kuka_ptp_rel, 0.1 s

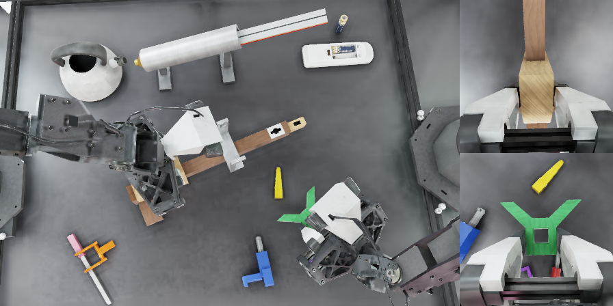R joints 37 9 36 -42 55 118, -102 -153 61, 45 35 -82, 62 -79 0, 34. L joints -3 6 24 3 54 -24, -7 93 89, 4 -11 -99, -94 -34 0, 30. Camera -164 -5 782, 26 -2 -97, -7 -100 0

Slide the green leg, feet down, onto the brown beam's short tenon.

R: PTP_REL {A1 0.01, A2 0.04, A3 0.03, A4 -0.04, A5 -0.07, A6 0.07}
R: GRIP(0.0)
L: GRIP(19.7)
